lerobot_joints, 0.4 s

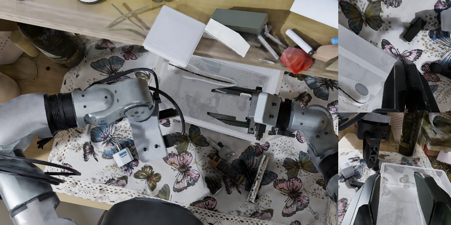R joints -82 -62 103 18 84 -46 58, 285 -44 152, 1 99 -16, 99 1 10, 36. L joints -92 60 -80 -17 -5 3 -78, 232 71 84, -9 -12 -99, -46 88 -6, 0. Camera 148 12 832, 15 3 -99, 22 -98 0
{"right_j1.pos": -82.3, "right_j2.pos": -61.9, "right_j3.pos": 102.7, "right_j4.pos": 18.3, "right_j5.pos": 84.1, "right_j6.pos": -45.6, "right_j7.pos": 58.1, "right_grip.pos": 44, "left_j1.pos": -92.2, "left_j2.pos": 60.3, "left_j3.pos": -80.1, "left_j4.pos": -17.3, "left_j5.pos": -4.8, "left_j6.pos": 3.0, "left_j7.pos": -77.6, "left_grip.pos": 0}

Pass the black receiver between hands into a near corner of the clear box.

{"right_j1.pos": -82.3, "right_j2.pos": -61.9, "right_j3.pos": 102.7, "right_j4.pos": 18.3, "right_j5.pos": 84.1, "right_j6.pos": -45.6, "right_j7.pos": 58.1, "right_grip.pos": 45, "left_j1.pos": -93.0, "left_j2.pos": 60.1, "left_j3.pos": -81.6, "left_j4.pos": -22.3, "left_j5.pos": 2.0, "left_j6.pos": -1.8, "left_j7.pos": -77.7, "left_grip.pos": 23}
